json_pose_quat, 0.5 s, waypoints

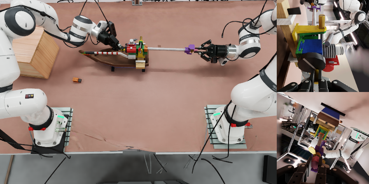R 390 -361 167, 3 100 6, -93 5 -37, 17. L 407 96 171, -63 -78 4, 2 4 100, 12. Camera -225 8 1027, 37 -1 -93, -2 -100 0
{"right": {"position": [0.390, -0.361, 0.167], "rotation": [0.608, -0.565, 0.392, 0.398], "gripper": 0.017}, "left": {"position": [0.407, 0.096, 0.171], "rotation": [0.681, 0.652, -0.234, -0.236], "gripper": 0.012}}

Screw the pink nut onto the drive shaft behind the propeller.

{"right": {"position": [0.392, -0.360, 0.167], "rotation": [0.431, -0.352, 0.595, 0.580], "gripper": 0.000}, "left": {"position": [0.407, 0.097, 0.172], "rotation": [0.683, 0.651, -0.235, -0.236], "gripper": 0.000}}
